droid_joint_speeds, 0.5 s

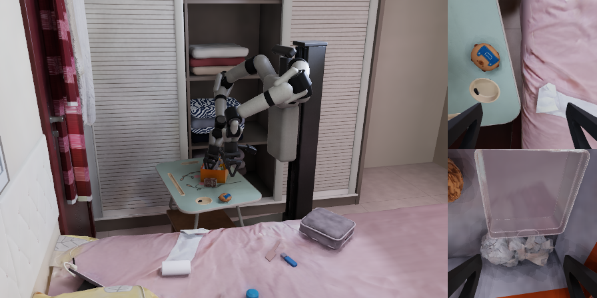R joints -55 49 -95 -112 -51 14 -48, 341 -102 47, 26 4 -97, 45 88 16, 77. L joints -80 59 -89 -96 -56 -55 -32, 356 238 183, 1 0 -100, 14 99 0, 79. Camera 927 1695 851, -33 -88 -34, -94 35 0

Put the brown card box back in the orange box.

[-0.31, 0.04, 0.24, -0.26, 0.46, -0.23, -0.41, 0.21, 0.00, 0.00, 0.00, 0.00, 0.00, 0.00, 0.00, 0.11]
